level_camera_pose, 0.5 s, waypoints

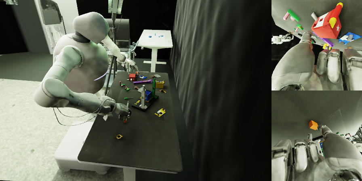R -81 763 862, 8 97 23, -99 5 15, 35, tips -53 -73 197, -51 -116 196, -28 -80 96, -7 -84 89, 10 -90 78. L -29 744 1515, 15 85 -51, 99 -8 14, 78, tips -54 50 198, -53 142 198, -26 77 97, -6 79 93, 13 85 83. Camera 816, 0 53 85, 100 0 0
R480691466508597523401505515035t500500500i500500500m500500500r500500500l500500500 L493686629515585449599492514078t500500500i500500500m500500500r500500500l500500500

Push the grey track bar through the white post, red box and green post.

R480691466509597523401505515037t500499500i500501500 L490688635512593465599486495081t500501500
